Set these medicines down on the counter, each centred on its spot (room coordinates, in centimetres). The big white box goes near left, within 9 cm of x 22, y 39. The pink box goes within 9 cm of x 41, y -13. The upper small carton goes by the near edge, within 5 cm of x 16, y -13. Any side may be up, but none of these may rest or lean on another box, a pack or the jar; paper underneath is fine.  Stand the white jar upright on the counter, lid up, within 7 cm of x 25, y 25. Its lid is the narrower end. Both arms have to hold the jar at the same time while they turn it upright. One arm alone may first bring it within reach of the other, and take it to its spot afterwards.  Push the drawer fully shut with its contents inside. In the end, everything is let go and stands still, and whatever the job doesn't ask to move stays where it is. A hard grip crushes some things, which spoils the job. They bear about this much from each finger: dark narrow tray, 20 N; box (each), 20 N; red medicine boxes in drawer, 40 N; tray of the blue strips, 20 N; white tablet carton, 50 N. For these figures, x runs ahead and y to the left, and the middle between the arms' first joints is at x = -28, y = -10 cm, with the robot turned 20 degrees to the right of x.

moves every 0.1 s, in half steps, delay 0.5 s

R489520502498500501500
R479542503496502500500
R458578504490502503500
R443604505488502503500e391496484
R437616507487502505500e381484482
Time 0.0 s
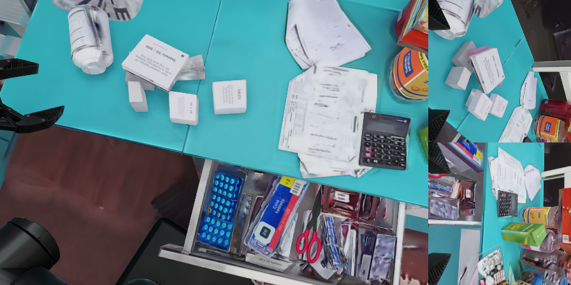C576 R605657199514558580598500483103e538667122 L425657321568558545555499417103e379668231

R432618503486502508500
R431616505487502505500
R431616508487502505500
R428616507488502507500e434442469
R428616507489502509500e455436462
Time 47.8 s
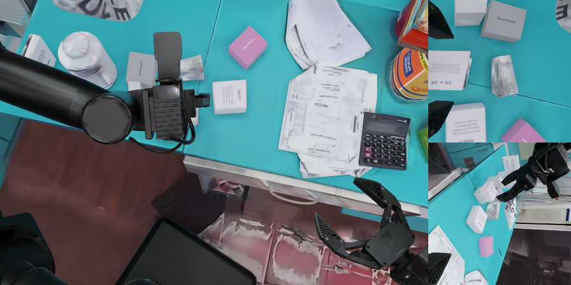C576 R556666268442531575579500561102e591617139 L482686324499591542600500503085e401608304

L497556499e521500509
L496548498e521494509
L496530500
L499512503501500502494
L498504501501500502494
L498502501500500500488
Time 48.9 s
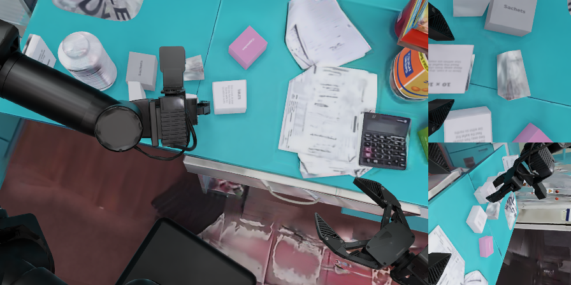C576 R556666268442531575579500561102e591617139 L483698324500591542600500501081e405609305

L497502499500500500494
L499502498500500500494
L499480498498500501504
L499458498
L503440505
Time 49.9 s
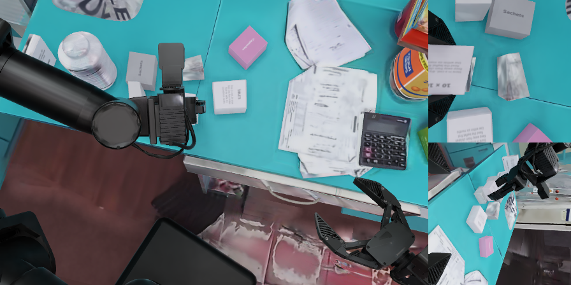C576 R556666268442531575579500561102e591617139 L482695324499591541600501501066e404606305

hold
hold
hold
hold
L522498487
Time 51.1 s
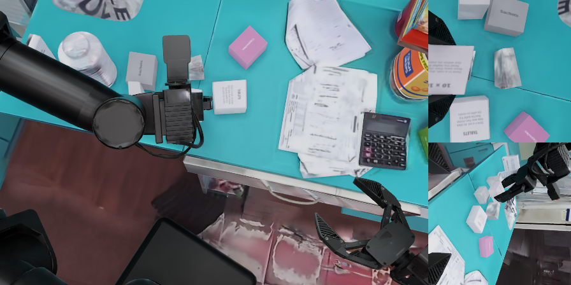C576 R556666268442531575579500561102e591617139 L488686321499591542600500503066e411601306

L508590486
L499590491
L496564493
L497538495
L502516499500502500518
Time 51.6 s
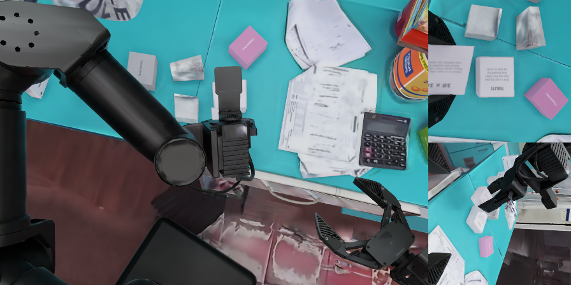C576 R556666268442531575579500561102e591617139 L510691309500590543600498503066e439600308

L501510497500500500518
L501504497500500500515
L501504497500500500506
hold
hold
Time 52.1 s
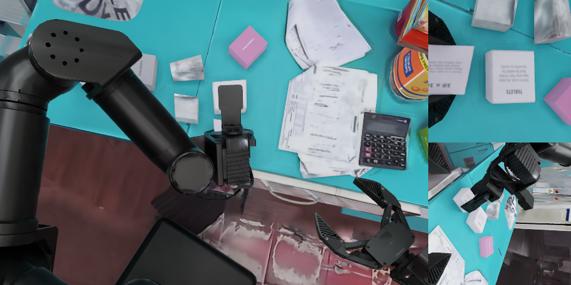C576 R556666268442531575579500561102e591617139 L510706308500591542600499502067e445609308

hold
hold
hold
L500480500
L500460500
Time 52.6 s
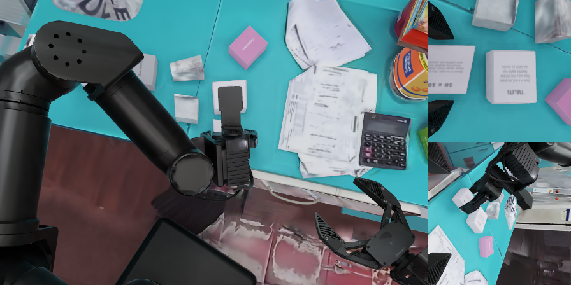C576 R556666268442531575579500561102e591617139 L510706308500590543600499502084e446609308

L490428499
L478408499
L462402494
L446408490
L451432491e442444492
L466452494e460454491
L485472502
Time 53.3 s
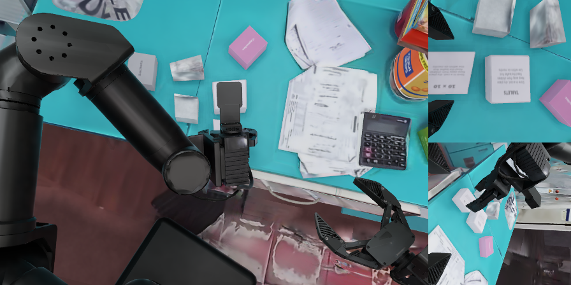C576 R556666268442531575579500561102e591617139 L508698307499591542600500502084e442604308

L495488503
L497498502
hold
hold
hold
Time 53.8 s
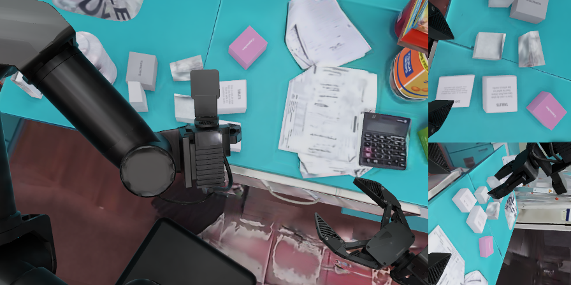C576 R556666268442531575579500561102e591617139 L498681304500591542600499502084e431593307

hold
hold
hold
hold
hold
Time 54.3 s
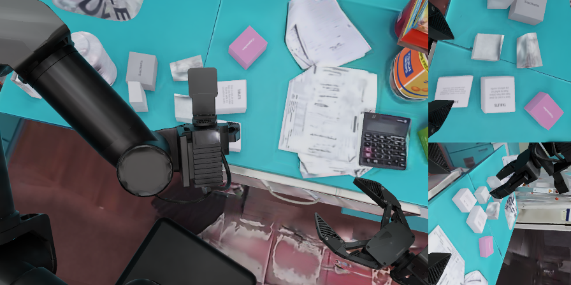C576 R556666268442531575579500561102e591617139 L498681305500590543600499502084e430592307

hold
hold
hold
hold
hold
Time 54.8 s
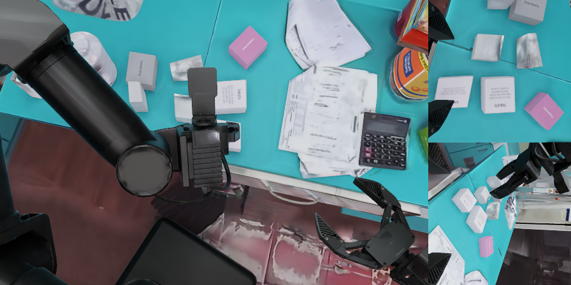C576 R556666268442531575579500561102e591617139 L498681305500590543600499502084e430592307

hold
hold
hold
hold
hold
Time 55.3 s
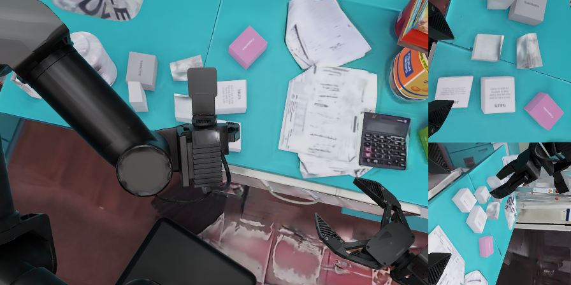C576 R556666268442531575579500561102e591617139 L498681305500590543600499502084e430592307

done
